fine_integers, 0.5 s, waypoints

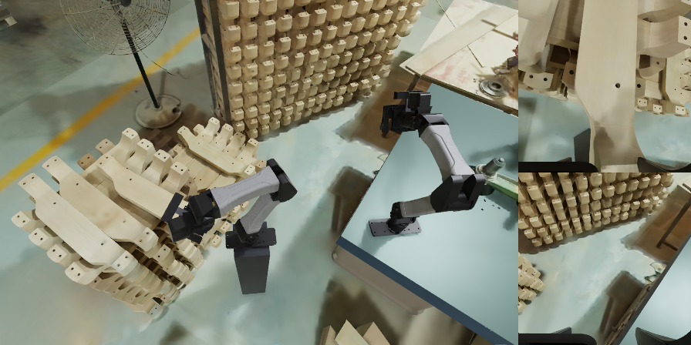R 332 -299 234, 74 -2 -67, -2 -100 1, 74. L 5 457 177, 44 37 -82, 84 -48 24, 74. Camera -394 301 1109, 54 -5 -84, -9 -100 1
33196,-29923,23358,28524,-147,12671,7400,463,45682,17731,-24771,-15537,-9180,7400

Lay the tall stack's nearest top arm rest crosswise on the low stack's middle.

33193,-29926,23333,28535,-154,12643,7400,2,49399,15843,-22817,-16576,-14985,7367
